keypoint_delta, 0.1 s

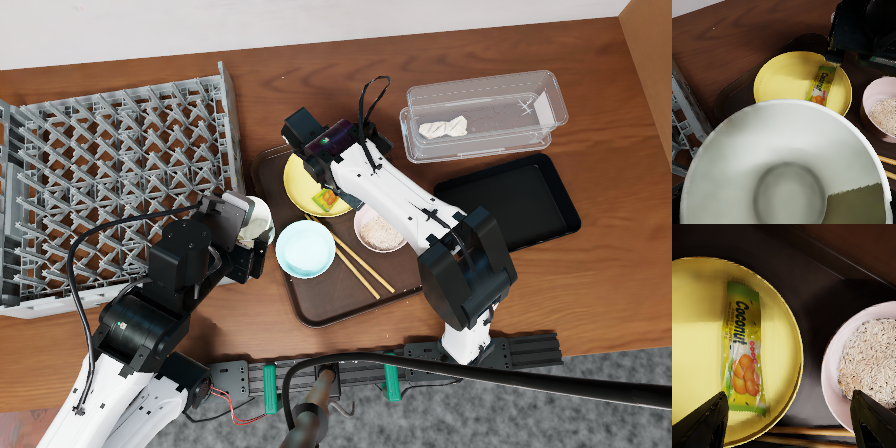R 25 785 323, 19 95 24, 75 2 -66, 62. L -149 672 207, 34 61 72, 91 0 -43, 74. Camera 906, -1 96 29, 100 1 0

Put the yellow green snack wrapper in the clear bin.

R495508498505501503514495499 L501490498472496514548496484
